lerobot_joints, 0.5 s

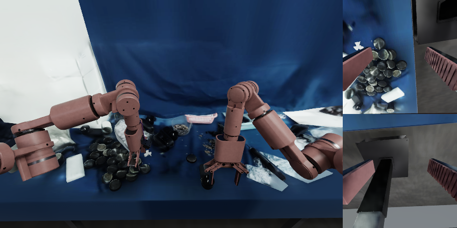R joints -39 86 74 -80 40 133 49, 370 -190 198, -25 1 -97, -7 -100 0, 81. L joints -151 -97 147 -70 -50 100 24, 473 120 200, 1 0 -100, -99 17 -1, 81. Torso joints 135. Base. Camera 54 -1 750, 80 -1 -60, -2 -100 -1
{"right_j1.pos": -39.3, "right_j2.pos": 86.0, "right_j3.pos": 74.3, "right_j4.pos": -79.7, "right_j5.pos": 40.4, "right_j6.pos": 132.6, "right_j7.pos": 49.2, "right_grip.pos": 100, "left_j1.pos": -151.2, "left_j2.pos": -97.0, "left_j3.pos": 147.0, "left_j4.pos": -70.3, "left_j5.pos": -50.4, "left_j6.pos": 100.5, "left_j7.pos": 24.1, "left_grip.pos": 100, "t1.pos": 135.1, "forward.pos": 0.0, "left.pos": 0.0, "turn_left.pos": 0.0}

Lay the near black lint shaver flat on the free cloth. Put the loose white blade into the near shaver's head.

{"right_j1.pos": -39.3, "right_j2.pos": 86.0, "right_j3.pos": 74.3, "right_j4.pos": -79.7, "right_j5.pos": 40.4, "right_j6.pos": 132.6, "right_j7.pos": 49.2, "right_grip.pos": 100, "left_j1.pos": -151.2, "left_j2.pos": -97.0, "left_j3.pos": 147.0, "left_j4.pos": -70.3, "left_j5.pos": -50.4, "left_j6.pos": 100.5, "left_j7.pos": 24.1, "left_grip.pos": 100, "t1.pos": 135.1, "forward.pos": 24.3, "left.pos": 1.8, "turn_left.pos": 0.1}
